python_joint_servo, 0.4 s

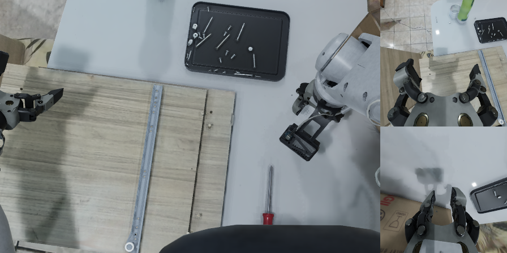R joints 27 -86 -79 -76 -62 -29 -22, 453 -199 48, -4 2 -100, 59 81 0, 38. L joints 83 -86 -117 -117 60 -34 -70, 452 344 187, 78 -23 -59, -26 -97 4, 121. Camera 187 42 997, 23 1 -97, 4 -100 0
right.servo_j([0.468, -1.498, -1.381, -1.327, -1.087, -0.502, -0.387])
right.gripper.move(0.038)
left.servo_j([1.451, -1.494, -2.051, -2.034, 1.049, -0.592, -1.227])
left.gripper.move(0.121)

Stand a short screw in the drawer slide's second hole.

right.servo_j([0.426, -1.504, -1.393, -1.244, -1.248, -0.441, -0.492])
right.gripper.move(0.040)
